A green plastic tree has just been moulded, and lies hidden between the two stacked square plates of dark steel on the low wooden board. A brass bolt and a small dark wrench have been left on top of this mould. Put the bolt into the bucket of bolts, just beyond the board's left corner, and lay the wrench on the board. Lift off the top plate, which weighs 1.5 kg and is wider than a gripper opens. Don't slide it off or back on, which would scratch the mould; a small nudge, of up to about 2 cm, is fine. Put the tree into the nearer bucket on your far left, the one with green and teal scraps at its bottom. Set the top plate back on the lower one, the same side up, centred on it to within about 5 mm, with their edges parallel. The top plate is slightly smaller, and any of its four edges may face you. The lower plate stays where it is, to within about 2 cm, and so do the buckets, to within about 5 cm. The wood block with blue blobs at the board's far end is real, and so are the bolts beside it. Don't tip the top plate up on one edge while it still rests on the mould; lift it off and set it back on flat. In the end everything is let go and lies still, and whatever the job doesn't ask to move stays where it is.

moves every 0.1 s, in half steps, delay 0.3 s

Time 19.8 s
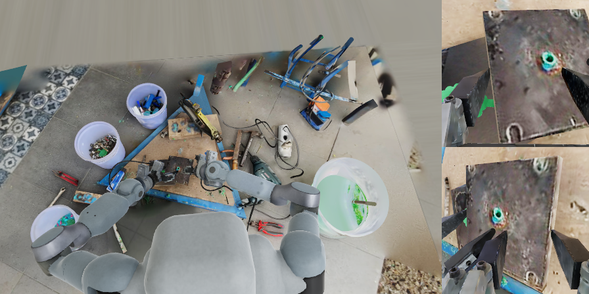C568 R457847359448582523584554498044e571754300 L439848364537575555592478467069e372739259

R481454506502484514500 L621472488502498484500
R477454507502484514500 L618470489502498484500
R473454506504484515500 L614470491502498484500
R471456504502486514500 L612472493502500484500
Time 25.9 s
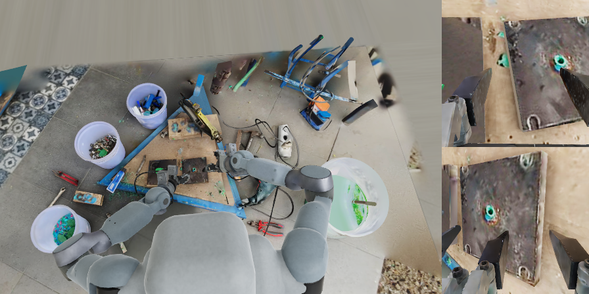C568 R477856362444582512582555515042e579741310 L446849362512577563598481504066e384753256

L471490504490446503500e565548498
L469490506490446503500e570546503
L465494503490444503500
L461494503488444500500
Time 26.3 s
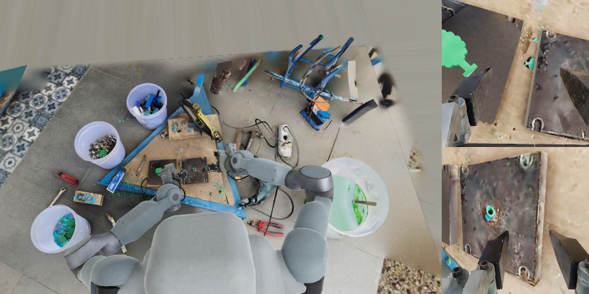C568 R477856362444582512582555515042e579741310 L439847362486582556590487542066e393759256

L463494505488446498500
L460490509490446499500
L463492507488444498500
L463494507488446496500e560510546
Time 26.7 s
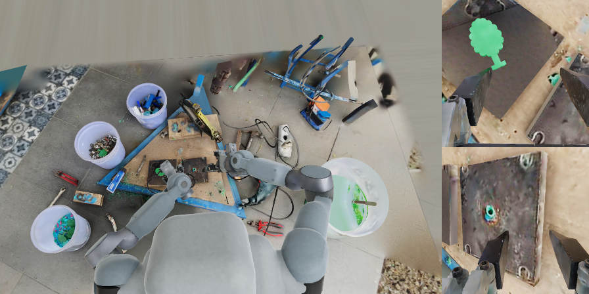C568 R477856362444582512582554515042e579741310 L431846361466586539566493575066e406765260

L464494509490450497500e550502547
L471496504492462497500
L481496504494472497500
L492498501498486498500
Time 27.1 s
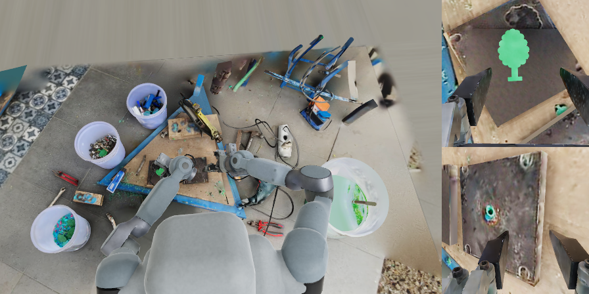C568 R477856362444582512582554515042e579741310 L424845361458589518536498593066e415767267

Le499496510
Le493496507
L499498504
L499498504
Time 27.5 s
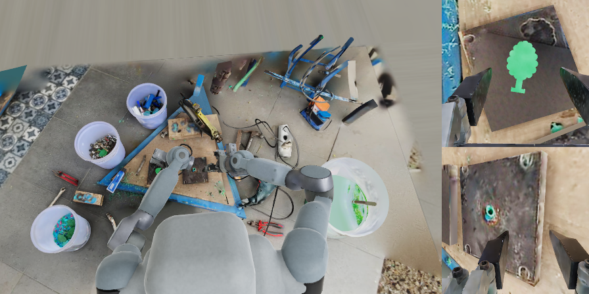C568 R477856362444582512582554515042e579741310 L423845361458590513527499596066e418767270

hold
hold
hold
L496512501500508500500
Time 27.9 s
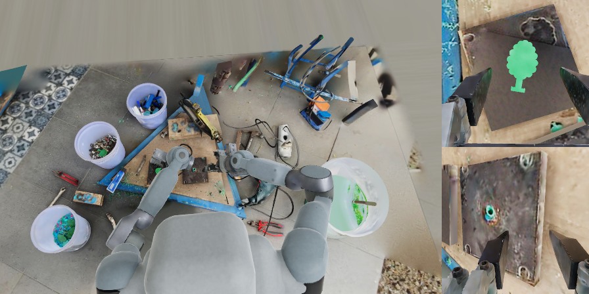C568 R477856362444582512582554515042e579741310 L422845362458590513527499596066e416766270

L488526502500516500500
L478542499498522502500
L476552497498526502500
L487550494498516502500
L493544491
L503524496500500500490
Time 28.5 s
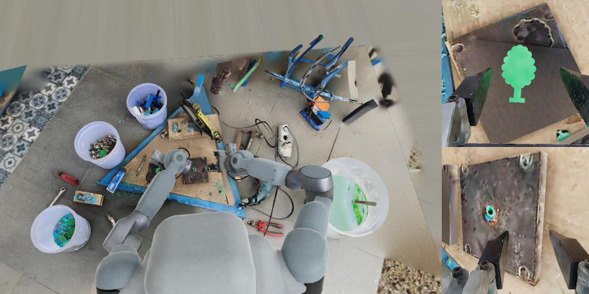C568 R477856362444582512582554515042e579741310 L420851364460590520541498591066e414766269

L502508498
L502502500500500500460
L502502498498500500460
L504504499498500498460
